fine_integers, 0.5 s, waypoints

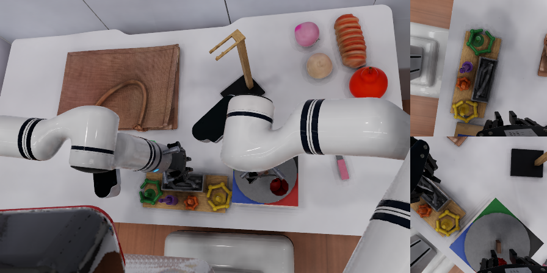R 247 -170 132, 1 0 -100, 70 -72 0, 26. L 255 5 126, 8 -12 -99, 97 22 5, 17. Camera 134 -204 831, 25 23 -94, 5 -97 -22
24736,-16985,13165,29117,11784,102,2553,25488,507,12615,18795,23406,-731,1727

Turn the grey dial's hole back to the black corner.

24712,-16969,13163,29147,11813,103,2678,29064,5215,15745,18730,23528,-695,1728
